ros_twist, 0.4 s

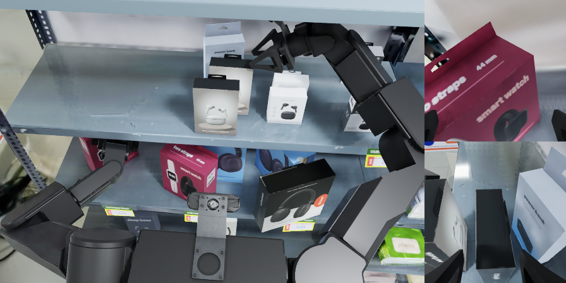R 501 -74 569, 8 87 -49, 99 -11 -2, 50. L 550 356 209, 87 27 -41, 14 -94 -31, 99. Camera -257 -20 1124, 65 4 -76, 7 -100 0

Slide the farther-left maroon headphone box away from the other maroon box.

right_twist: {linear: {x: -0.114, y: -0.023, z: -0.013}, angular: {x: 0.11, y: -0.02, z: -0.45}}
right_gripper: {position: 0.052}
left_twist: {linear: {x: 0.073, y: 0.032, z: -0.004}, angular: {x: 0.01, y: 0.02, z: 0.02}}
left_gripper: {position: 0.099}
